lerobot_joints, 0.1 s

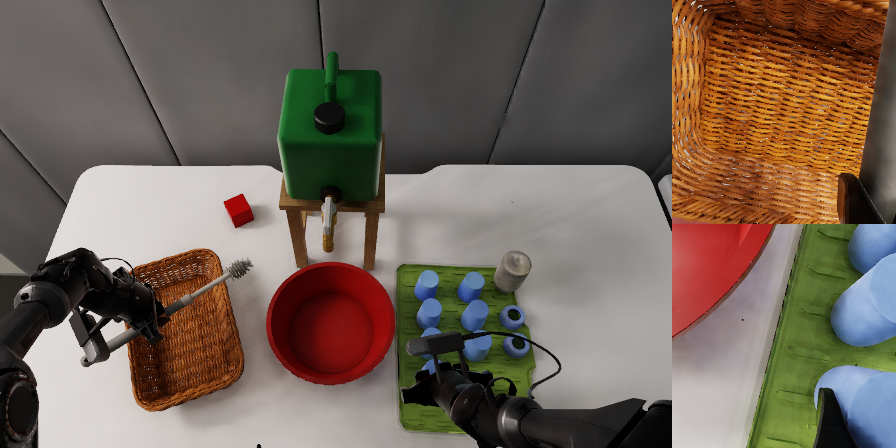R joints 41 93 -19 74 -15 -49, 229 -162 56, 49 11 -86, 23 -97 0, 37. L joints 12 89 -50 -15 48 -107, 290 311 120, 12 -16 -98, 78 63 -1, 14. Camera -6 -23 896, 54 4 -84, 5 -100 -2
{"right_j1.pos": 40.8, "right_j2.pos": 93.2, "right_j3.pos": -18.9, "right_j4.pos": 73.6, "right_j5.pos": -14.8, "right_j6.pos": -48.6, "right_grip.pos": 37, "left_j1.pos": 12.2, "left_j2.pos": 88.8, "left_j3.pos": -50.3, "left_j4.pos": -15.2, "left_j5.pos": 48.4, "left_j6.pos": -107.2, "left_grip.pos": 15}

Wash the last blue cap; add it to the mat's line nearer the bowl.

{"right_j1.pos": 40.8, "right_j2.pos": 94.6, "right_j3.pos": -19.8, "right_j4.pos": 74.7, "right_j5.pos": -14.6, "right_j6.pos": -49.0, "right_grip.pos": 0, "left_j1.pos": 12.2, "left_j2.pos": 88.8, "left_j3.pos": -50.3, "left_j4.pos": -15.2, "left_j5.pos": 48.4, "left_j6.pos": -107.2, "left_grip.pos": 0}
